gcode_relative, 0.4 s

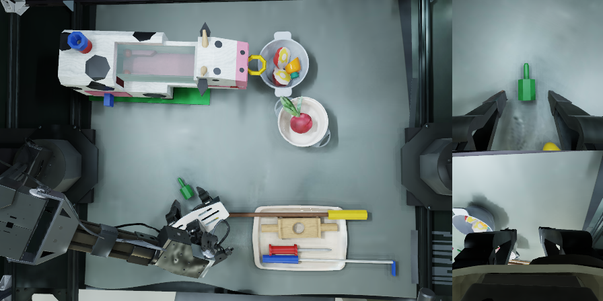R 373 -277 144, -49 19 -85, -10 -98 -16, 27. L -76 136 37, 42 25 -87, 51 -86 0, 54. Camera 9 3 859, 3 5 -100, 0 -100 -5

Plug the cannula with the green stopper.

T1 G91 G1 X0.0 Y0.0 Z0.0 A0.0 B0.0 C0.0 S27.4
T2 G91 G1 X3.4 Y2.4 Z-11.7 A0.0 B0.0 C0.0 S54.4
